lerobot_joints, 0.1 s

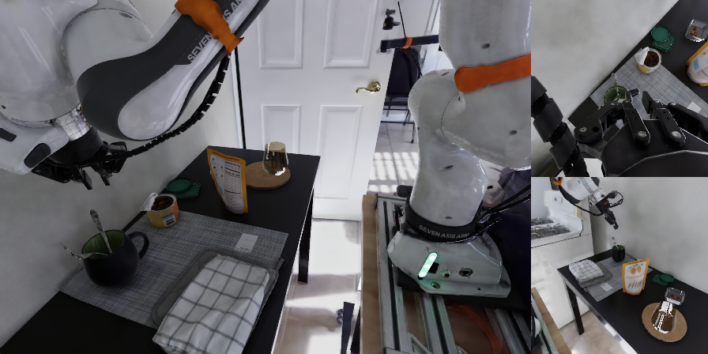R joints 26 14 0 -111 -41 130 -81, 622 201 269, 38 -36 -85, -73 -68 -4, 26. Camera 183 508 534, 28 -80 -54, -95 -31 -4
{"j1.pos": 26.0, "j2.pos": 13.8, "j3.pos": 0.4, "j4.pos": -111.3, "j5.pos": -40.5, "j6.pos": 129.9, "j7.pos": -80.6, "grip.pos": 29}

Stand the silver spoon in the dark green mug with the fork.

{"j1.pos": 27.2, "j2.pos": 5.1, "j3.pos": 1.8, "j4.pos": -119.2, "j5.pos": -37.8, "j6.pos": 127.4, "j7.pos": -82.0, "grip.pos": 29}
